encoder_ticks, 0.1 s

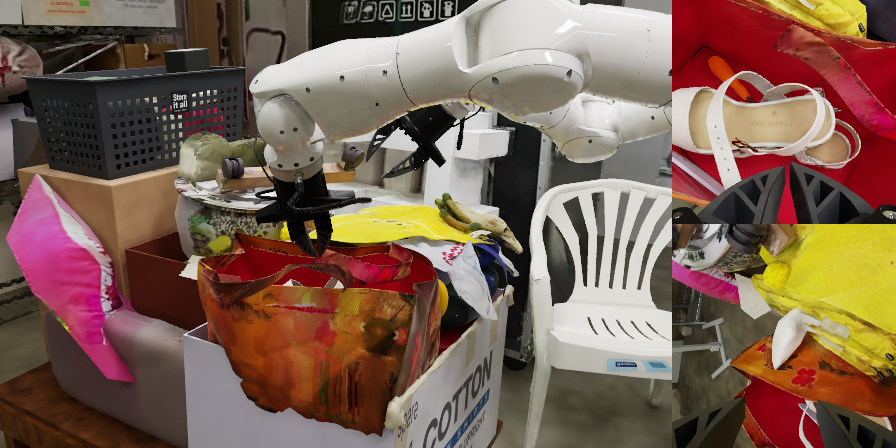R joints -25 -81 32 -90 122 -41 -83, 551 91 554, 69 20 -70, -65 -26 -71, 39. L joints -13 -50 38 -48 -67 30 -67, 558 281 451, 11 -42 -90, -78 -59 18, 13. Camera 49 1031 764, 51 -81 -29, -85 -53 -1
1762,1127,2407,1021,3440,1578,1100,39,1898,1480,2480,1498,1284,2391,1291,13

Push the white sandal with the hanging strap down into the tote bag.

1762,1127,2407,1021,3440,1578,1100,40,1787,1629,2481,1329,1309,2406,1347,34
